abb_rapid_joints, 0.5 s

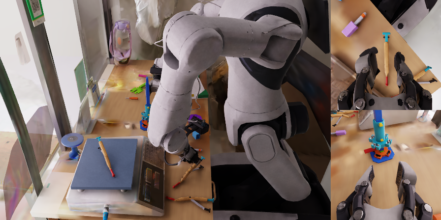R joints -25 -41 -20 -68 -52 -31 -45, 392 -132 71, 17 95 -26, 98 -18 0, 47. L joints -27 -54 85 -104 77 -13 33, 193 265 78, -40 -42 -82, -73 69 0, 31. Camera 245 1013 825, 6 -81 -58, -100 -7 0
T_ROB_R: MoveAbsJ [-24.7,-41.4,-20.4,-67.6,-52.4,-31.1,-45.3], vmax, fine, tool0;
T_ROB_R: g_MoveTo 46.7;
T_ROB_L: MoveAbsJ [-26.6,-54.3,85.2,-104.2,77.2,-12.6,33.4], vmax, fine, tool0;
T_ROB_L: g_MoveTo 31.3;

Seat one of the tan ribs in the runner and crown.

T_ROB_R: g_MoveTo 48.2;
T_ROB_L: MoveAbsJ [-21.3,-55.2,83.1,-101.8,76.6,-11.2,31.8], vmax, fine, tool0;
T_ROB_L: g_MoveTo 29.8;
